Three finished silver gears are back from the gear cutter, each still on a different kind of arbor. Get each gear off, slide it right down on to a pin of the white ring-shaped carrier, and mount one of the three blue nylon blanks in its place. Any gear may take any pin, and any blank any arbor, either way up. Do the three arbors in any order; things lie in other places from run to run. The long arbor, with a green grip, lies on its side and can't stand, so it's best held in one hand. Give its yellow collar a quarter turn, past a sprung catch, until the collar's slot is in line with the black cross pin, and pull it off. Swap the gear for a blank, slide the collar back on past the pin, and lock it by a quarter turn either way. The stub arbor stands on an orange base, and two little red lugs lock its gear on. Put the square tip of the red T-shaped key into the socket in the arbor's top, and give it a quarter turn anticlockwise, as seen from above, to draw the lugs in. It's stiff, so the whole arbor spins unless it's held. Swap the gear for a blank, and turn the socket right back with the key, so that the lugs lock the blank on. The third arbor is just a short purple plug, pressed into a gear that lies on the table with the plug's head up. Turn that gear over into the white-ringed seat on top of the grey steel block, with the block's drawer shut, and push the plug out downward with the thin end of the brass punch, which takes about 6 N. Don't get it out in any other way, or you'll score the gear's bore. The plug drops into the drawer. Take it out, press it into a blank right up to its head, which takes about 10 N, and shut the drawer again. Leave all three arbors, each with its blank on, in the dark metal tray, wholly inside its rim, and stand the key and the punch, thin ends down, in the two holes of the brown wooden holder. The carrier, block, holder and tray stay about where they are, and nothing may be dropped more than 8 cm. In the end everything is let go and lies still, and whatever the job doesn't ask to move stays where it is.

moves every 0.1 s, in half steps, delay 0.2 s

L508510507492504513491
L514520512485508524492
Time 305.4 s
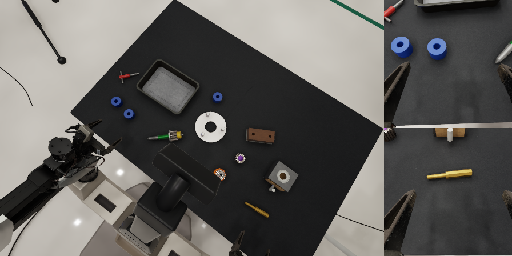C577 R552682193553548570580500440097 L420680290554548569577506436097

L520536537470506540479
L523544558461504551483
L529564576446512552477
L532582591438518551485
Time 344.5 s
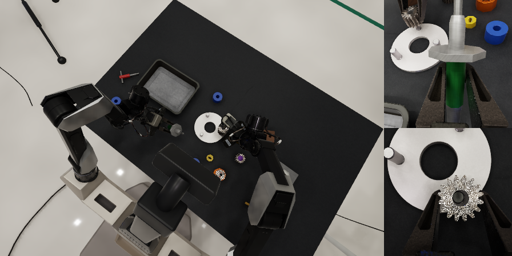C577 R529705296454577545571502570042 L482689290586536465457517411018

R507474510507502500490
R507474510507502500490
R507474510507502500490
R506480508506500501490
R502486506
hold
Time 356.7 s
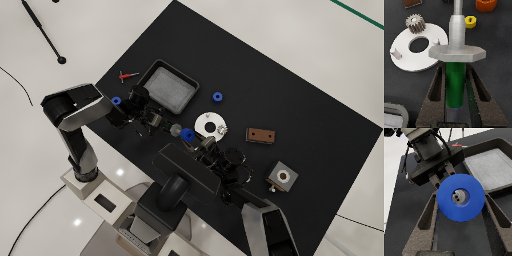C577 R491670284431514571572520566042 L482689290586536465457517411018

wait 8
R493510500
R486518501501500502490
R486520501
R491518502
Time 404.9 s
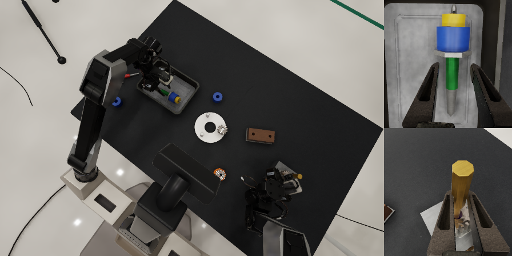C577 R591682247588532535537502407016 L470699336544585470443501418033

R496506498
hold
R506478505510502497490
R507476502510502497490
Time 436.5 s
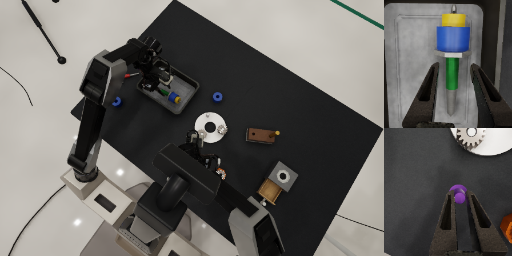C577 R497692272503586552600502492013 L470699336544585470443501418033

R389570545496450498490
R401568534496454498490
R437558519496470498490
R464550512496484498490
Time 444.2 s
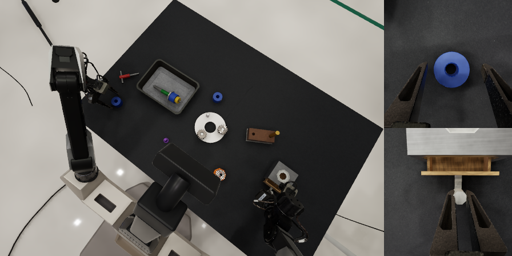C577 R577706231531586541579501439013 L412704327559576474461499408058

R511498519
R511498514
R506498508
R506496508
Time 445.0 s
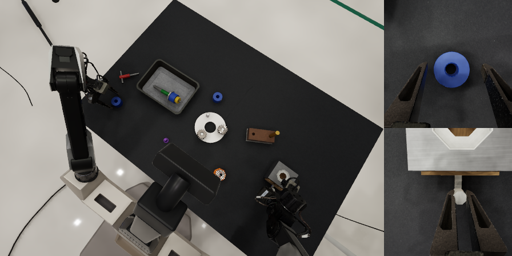C577 R579706233530587540579500439012 L412704327559576474461499408058

R505498506
R503498508
R503498508
R505498506
R505498506
R505498506
R505498506
R505498506502500499521
R505498506502500499521
R504498505502500499517
R496502495
R496502495
R499502496
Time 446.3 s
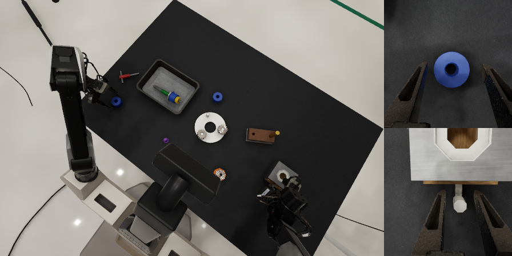C577 R580705235531585542579501439032 L412704327559576474461499408058

hold
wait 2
R500468500
R500436500
R505440506505500496500
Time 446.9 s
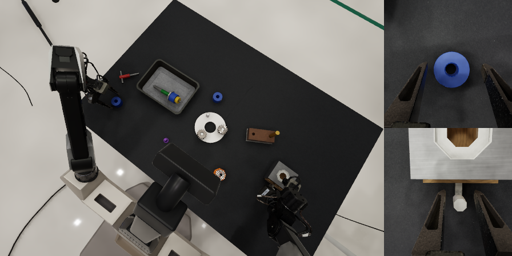C577 R579706234530586540579501439032 L412704327559576474461499408058

R507462510508500494500
R502490503
hold
hold
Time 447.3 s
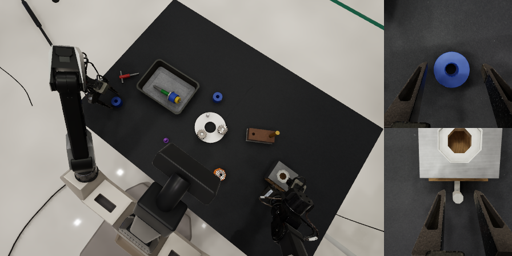C577 R580698235531585542579501439032 L412704327559576474461499408058

L504514499
L506530498
L504540499
L501544502500500497500
L500532503
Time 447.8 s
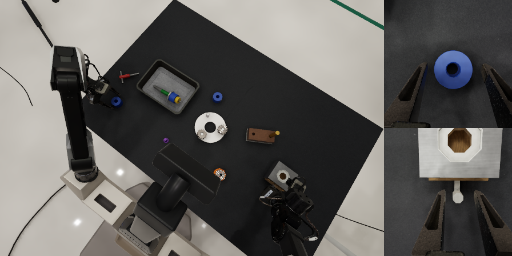C577 R580698235531585542579501439032 L412707327559577475461500408058

L501520502
L503506500500500500494
L503502500502500499494
L503500500500500500460
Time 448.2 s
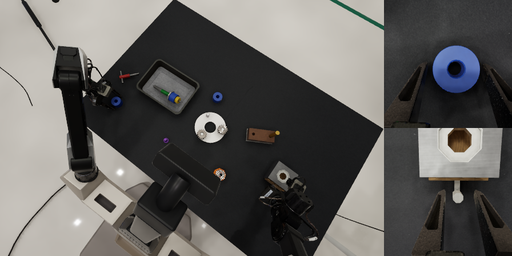C577 R580698235531585542579501439032 L412712328559576475461500408058

L503500500500500500460
L503500500500500500460
L502500499500502500460
L500500500500502500460
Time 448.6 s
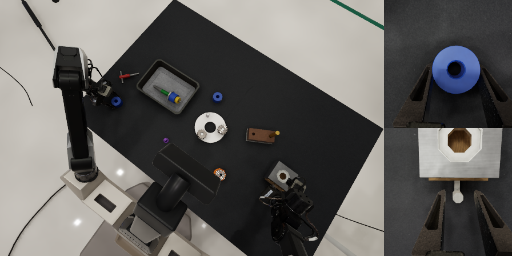C577 R580698235531585542579501439032 L412712328560576475461500408043

L500494503503500500490
L498488504
L498474501
L500462500
L498470501
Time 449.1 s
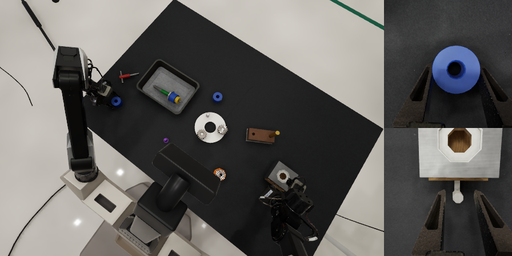C577 R580698235531585542579501439032 L412712328560576475461500408043

L497486502
L497496502
L497498502
L497498502
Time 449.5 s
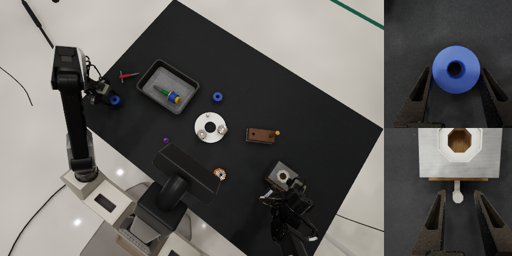C577 R580698235531585542579501439032 L413708328560576475461501408043

L497498500
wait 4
L521496482498506501490
L543494463497512500490
L577486436498520497490
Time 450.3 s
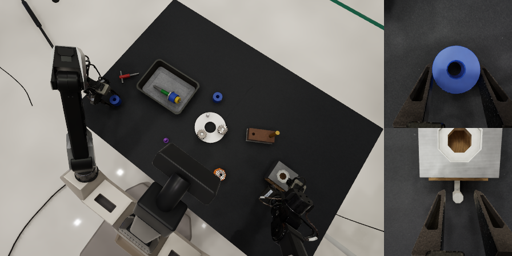C577 R580698235531585542579501439032 L412707328559577475461501408043

L595482417498526497490
L610478406499532498490
L613478404502534499490
L615478403503534498490
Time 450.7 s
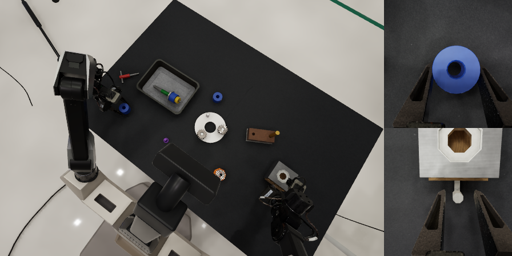C577 R580698235531585542579501439032 L426706315556575465450497413043

L615476403504534495490
L615476407504536492490
L618478410506536491490
L603486424504528495490
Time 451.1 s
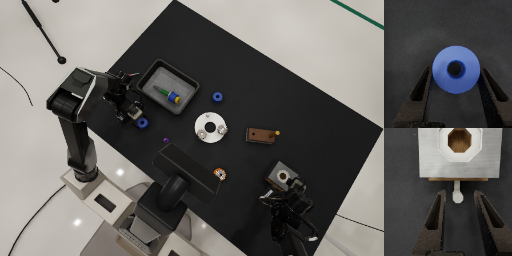C577 R580698235531585542579501439032 L448703298547576454433496425043

L588492435502522499490
L556498461501512502490
L537502475500508500490
L516506491
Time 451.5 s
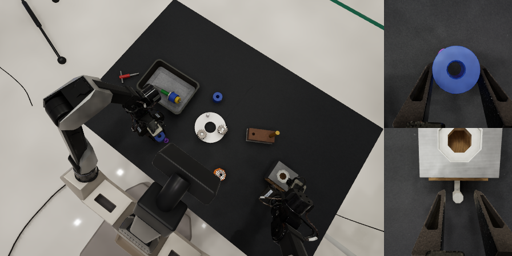C577 R580698235531585542579501439032 L466701284539577449422498437043

L510504493
L505508496
L502512496
L500516500
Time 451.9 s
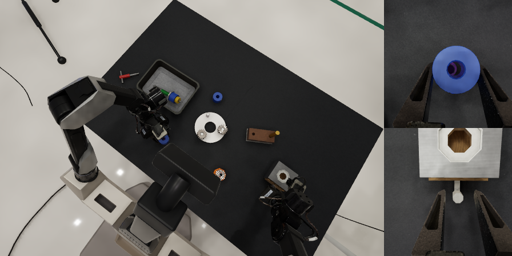C577 R580698235531585542579501439032 L469701282538577449421498439043

L498518501
L498512501
L500508500
hold
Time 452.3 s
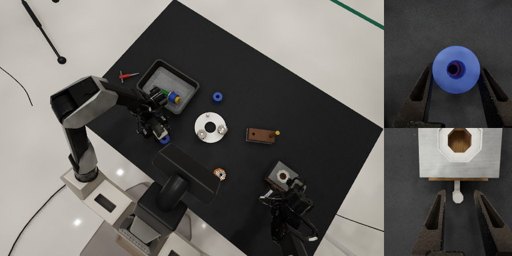C577 R580698235531585542579501439032 L469703283538577449421499439043

hold
hold
hold
hold
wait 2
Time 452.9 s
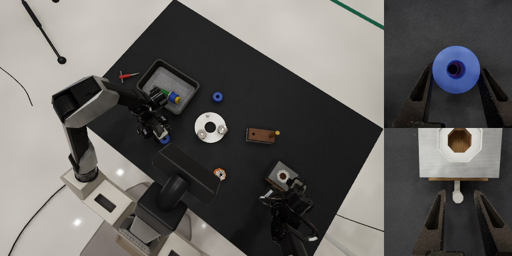C577 R580698235531585542579501439032 L469704283538577449421498439043

hold
L500504500
L500510503
L498512501
L498512501
L499512498
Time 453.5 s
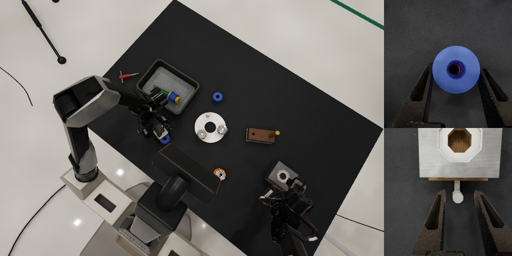C577 R580698235531585542579501439032 L469705283538577449421499439043

L499512498
L499514498
L500514500
L500510500
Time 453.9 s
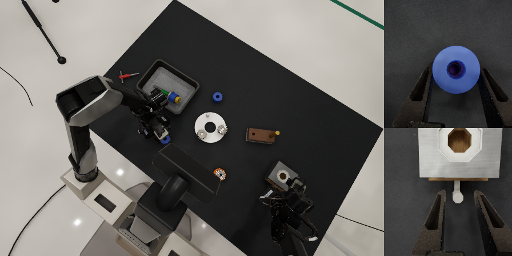C577 R580698235531585542579501439032 L469707283538577449421499439043

L500504500
hold
hold
hold
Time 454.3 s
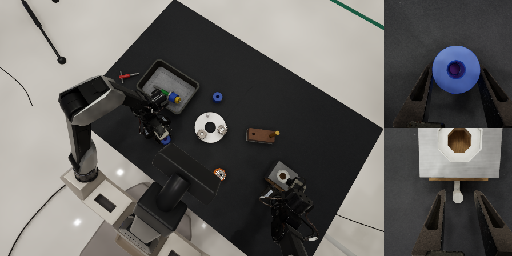C577 R580698235531585542579501439032 L469709283538577449421498439043

L497510500
L496516498
L496518498
L494522499
L494528502
L494530502
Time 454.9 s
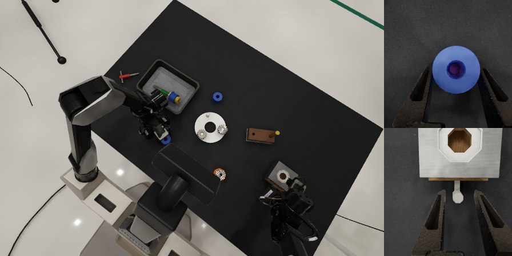C577 R580698235531585542579501439032 L470709283540576448421500439043

L494524502
L494518502
L494514502
L494516502
